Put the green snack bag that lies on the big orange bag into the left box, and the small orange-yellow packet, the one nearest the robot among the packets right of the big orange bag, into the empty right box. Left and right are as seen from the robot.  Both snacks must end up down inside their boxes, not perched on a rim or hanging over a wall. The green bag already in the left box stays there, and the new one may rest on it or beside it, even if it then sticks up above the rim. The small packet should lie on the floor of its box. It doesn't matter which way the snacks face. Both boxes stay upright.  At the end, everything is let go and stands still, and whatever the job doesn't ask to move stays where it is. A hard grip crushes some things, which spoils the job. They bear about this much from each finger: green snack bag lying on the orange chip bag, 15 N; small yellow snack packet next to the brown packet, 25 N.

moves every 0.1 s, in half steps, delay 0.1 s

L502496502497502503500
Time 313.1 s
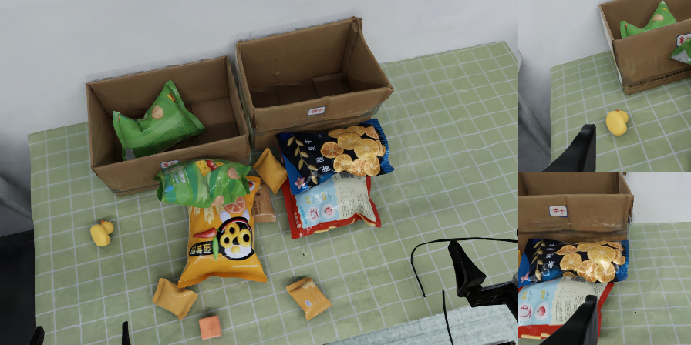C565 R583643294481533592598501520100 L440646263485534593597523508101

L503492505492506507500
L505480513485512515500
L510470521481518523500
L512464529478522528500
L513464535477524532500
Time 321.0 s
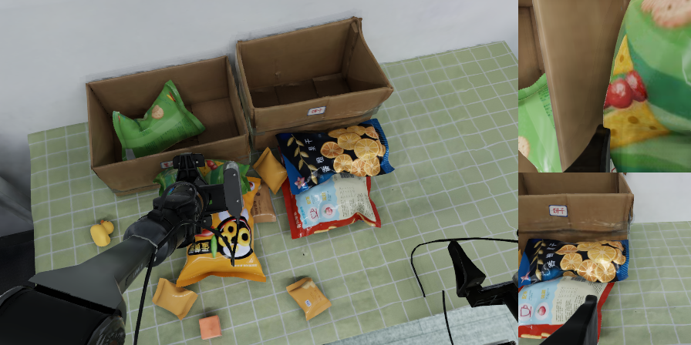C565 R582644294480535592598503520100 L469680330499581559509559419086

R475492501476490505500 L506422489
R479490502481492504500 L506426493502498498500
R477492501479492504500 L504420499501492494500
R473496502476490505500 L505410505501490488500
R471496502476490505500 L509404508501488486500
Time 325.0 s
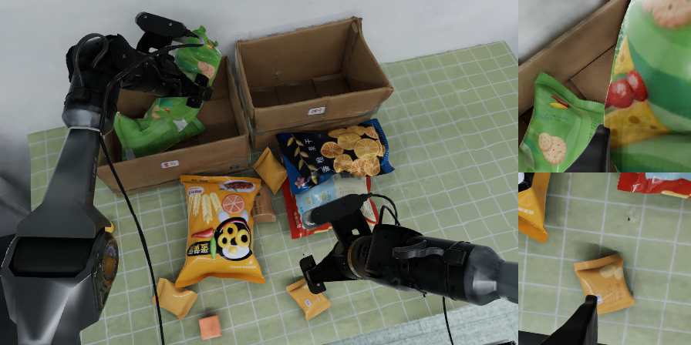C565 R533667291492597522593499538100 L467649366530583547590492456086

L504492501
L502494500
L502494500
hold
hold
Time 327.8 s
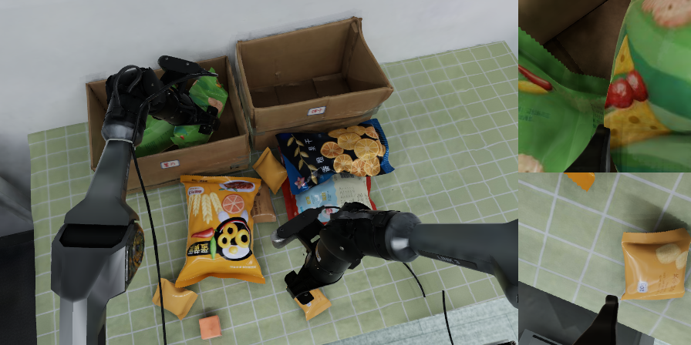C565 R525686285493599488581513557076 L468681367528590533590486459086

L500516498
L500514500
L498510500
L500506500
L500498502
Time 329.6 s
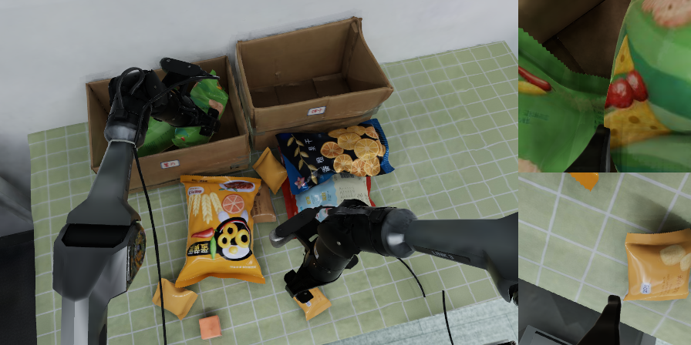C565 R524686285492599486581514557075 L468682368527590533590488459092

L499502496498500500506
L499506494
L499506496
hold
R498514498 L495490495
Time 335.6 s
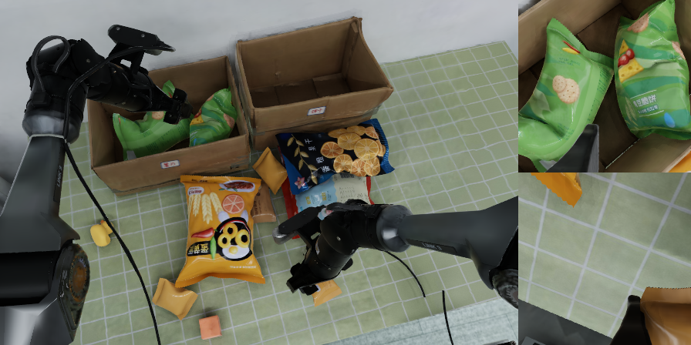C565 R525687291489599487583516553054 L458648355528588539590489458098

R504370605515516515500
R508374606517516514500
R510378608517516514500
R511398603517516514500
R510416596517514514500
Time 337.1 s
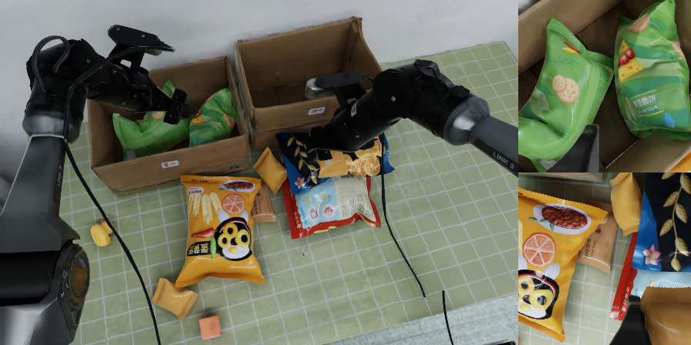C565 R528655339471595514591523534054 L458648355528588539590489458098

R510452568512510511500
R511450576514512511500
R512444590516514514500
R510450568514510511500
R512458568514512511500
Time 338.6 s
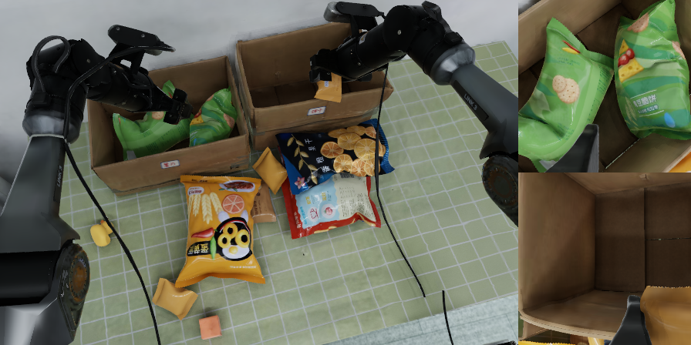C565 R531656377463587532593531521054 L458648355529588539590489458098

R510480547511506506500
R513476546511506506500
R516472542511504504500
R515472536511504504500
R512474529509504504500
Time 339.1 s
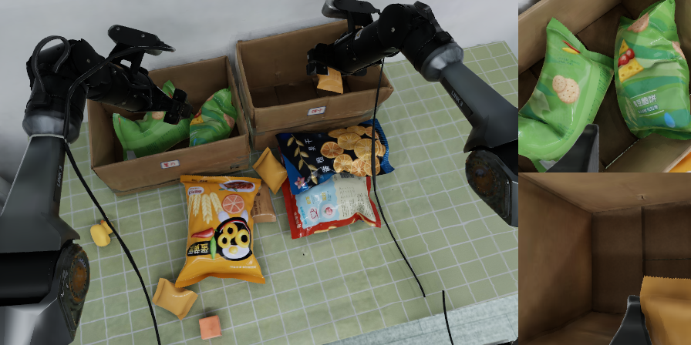C565 R531659383462586534592533520054 L458648355529588539590489458098

R511472527509502504500
R510468531509502504500
R509464526509502504500
R510462521509502504500
R509460514509502504500
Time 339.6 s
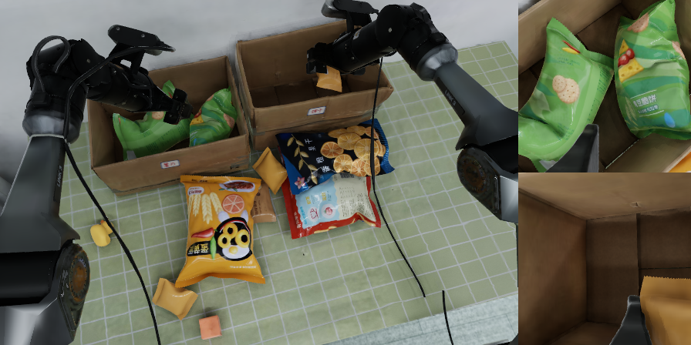C565 R531662386462586535592533519054 L458648355529588539590489458098

R509458514509502504500
R509458514509502504500
R511458515509502504500
R509460514507502504500
R504466511508500502500
R501478504
R498492498
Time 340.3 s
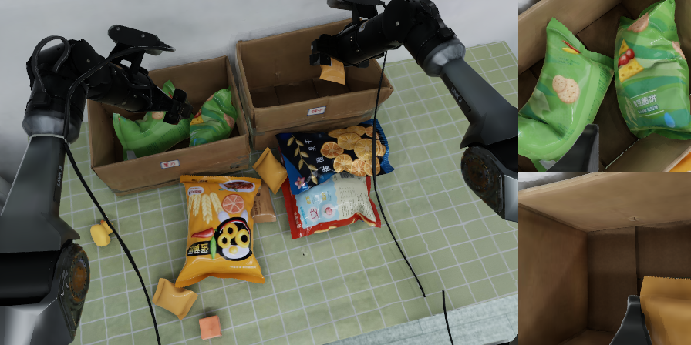C565 R532657388461584538592533520054 L458648355529588539590489458098

hold
R498504498
R498504498
R500504498
R500504498
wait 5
R497518503
R492534509
R488558516503498497500
R484578525505498497500
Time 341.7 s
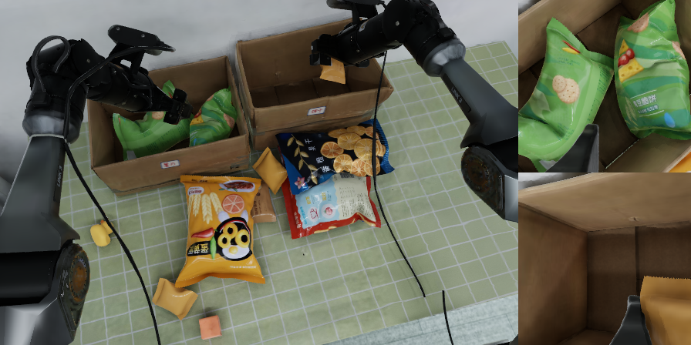C565 R532661388462584538592533520054 L458648355529588539590489458098

R482570525507496497500
R481570524507496497500
R480570528509496498500
R480558526509498498500
R482564525506498499500
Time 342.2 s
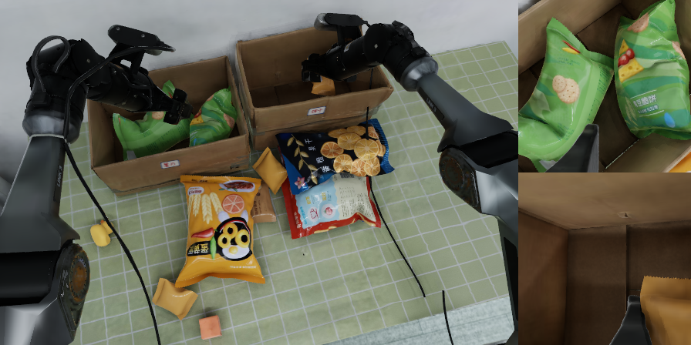C565 R529677392463585538593530523054 L458648355529588539590489458098

R484566525
R487552522
R490548518
R488540518
R488536518
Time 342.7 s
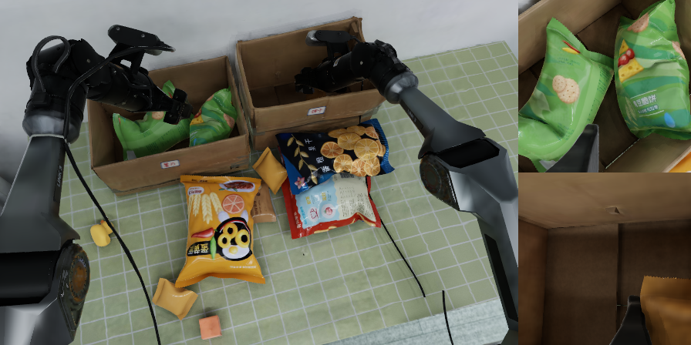C565 R527689395463585538593529524054 L458648355529588539590489458098

R489528514
R492526509
R494522507
R494520507
R494518509
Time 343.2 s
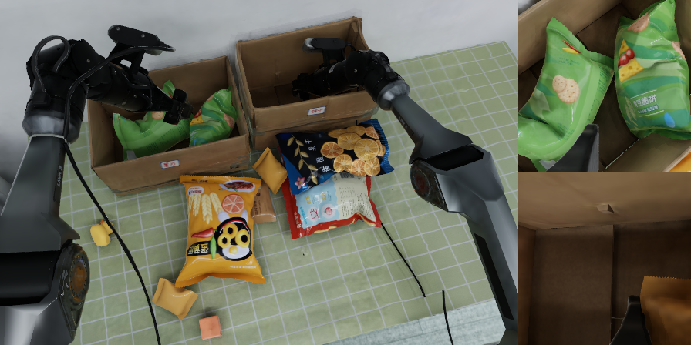C565 R527695396463584539592529525054 L458648355529588539590489458098

R494514509
R494514507
R495516505
R496514501
R496510499
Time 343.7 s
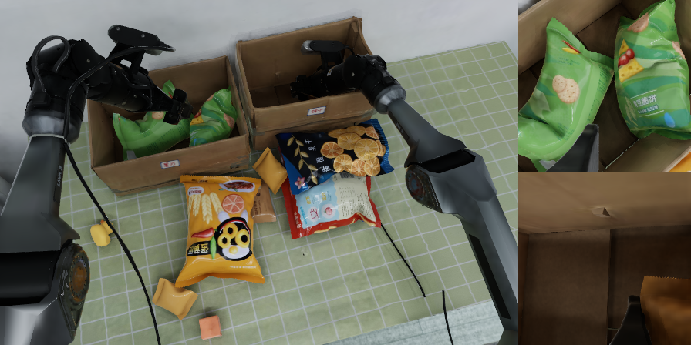C565 R526698397463584540592529525054 L458648355529588539590489458098

R498504500
hold
hold
R498504502
hold
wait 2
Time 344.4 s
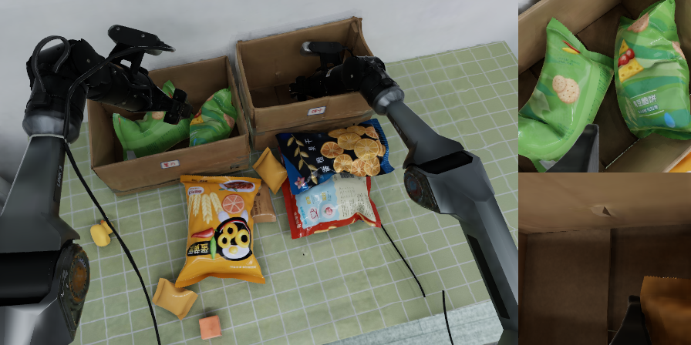C565 R526698397462584540592530525054 L458648355529588539590489458098

hold
hold
hold
hold
R500500498500500500520
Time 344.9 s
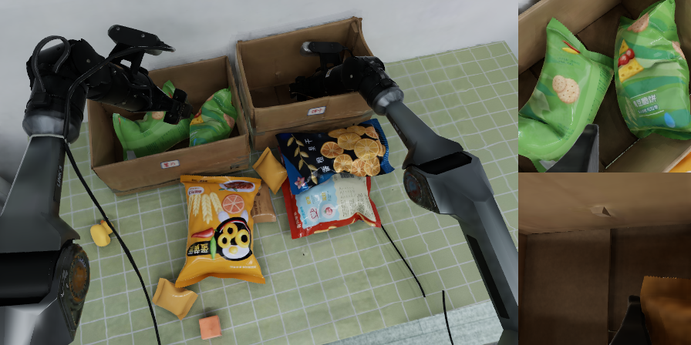C565 R526698397463584540592530524054 L458648355529588539590489458098

R500500500500500500520
R500500500500500500510
hold
hold
hold
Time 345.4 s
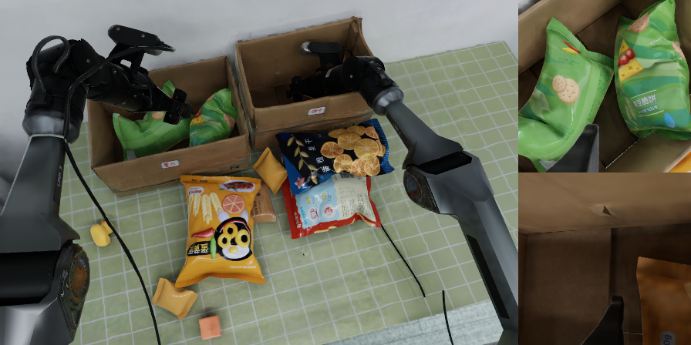C565 R526698397463584540592530524072 L458648355529588539590489458098

R500488498
R503478497
R504448491
R506420489
R507390485
R510374482
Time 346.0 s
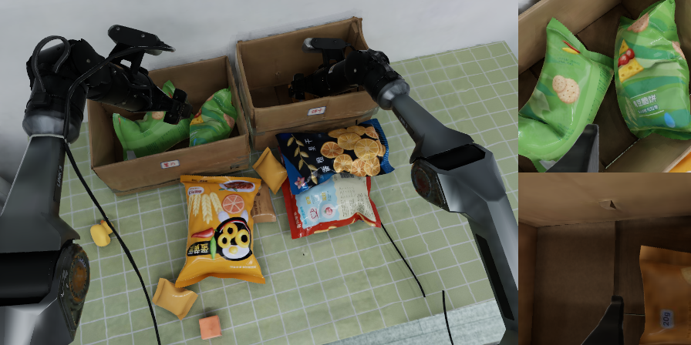C565 R527689394463585538593529524072 L458648355529588539590489458098

R513366476
R516366471
R519372467
R522378466
R520408472
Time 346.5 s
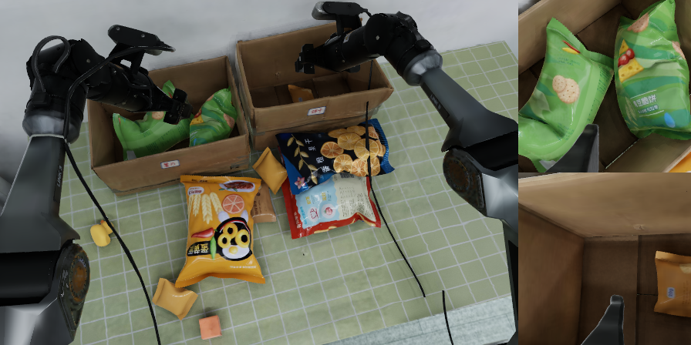C565 R528661390462583541592530526072 L458648355529588539590489458098

R517434477
R513468486
R511488494
R509494498
R508494500
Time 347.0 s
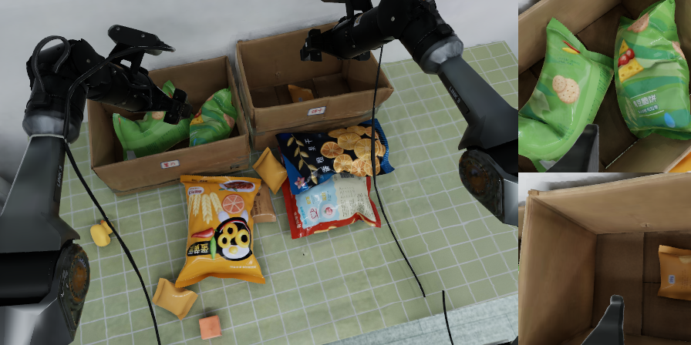C565 R529653387462584539592530526072 L458648355529588539590489458098

R508494502
R508494502
R508494502
R506494501
R504496501
hold
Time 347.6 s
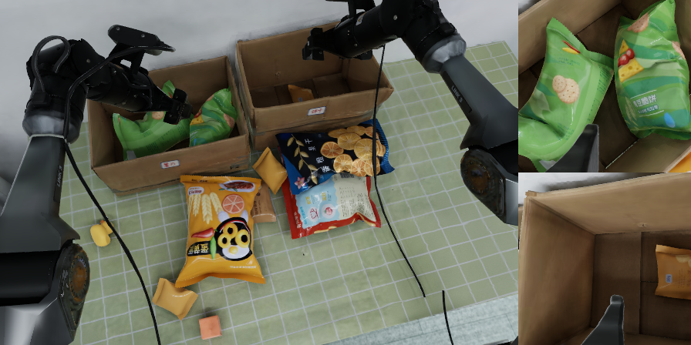C565 R530652387462584540592530525072 L458648355529588539590489458098

hold
hold
hold
hold
hold
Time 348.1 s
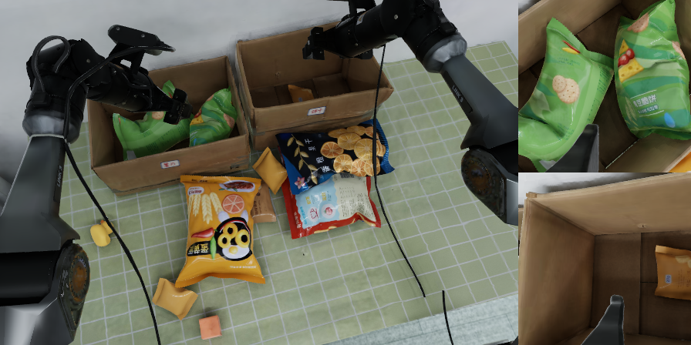C565 R530652387462584540592530525072 L458648355529588539590489458098

hold
hold
hold
hold
hold
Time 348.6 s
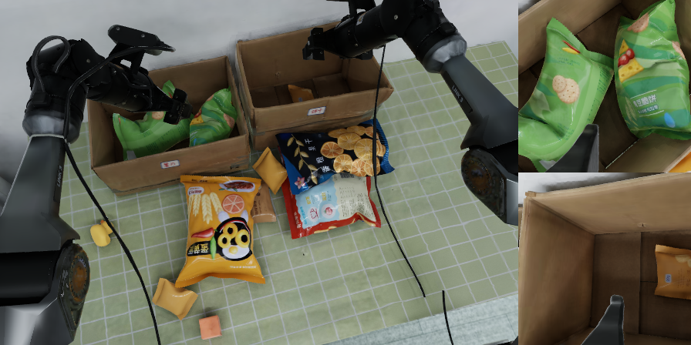C565 R530652387462584540592530525072 L458648355529588539590489458098

hold
hold
hold
hold
hold
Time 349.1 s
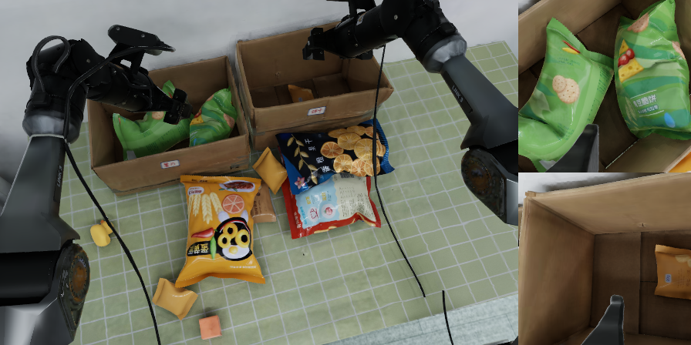C565 R530652387462584540592530525072 L458648355529588539590489458098

done
